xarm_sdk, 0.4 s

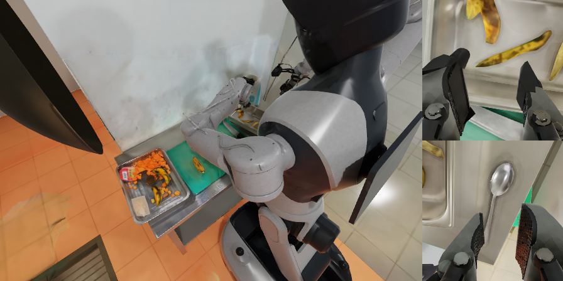R 341 -417 180, 32 12 -94, 35 -94 0, 27. L 433 -194 144, 29 -51 -81, -92 -38 -9, 35. Camera -110 461 859, 49 -39 -78, -62 -79 0
right.set_servo_cartesian([340.7, -416.8, 180.1, -179.7, -20.2, 20.4])
right.set_gripper_position(189)
left.set_servo_cartesian([433.2, -194.2, 143.6, -173.6, -35.2, -71.0])
left.set_gripper_position(244)

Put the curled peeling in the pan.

right.set_servo_cartesian([340.6, -416.7, 179.9, -179.8, -20.2, 20.4])
right.set_gripper_position(188)
left.set_servo_cartesian([434.3, -193.4, 145.4, -173.8, -35.2, -70.6])
left.set_gripper_position(247)
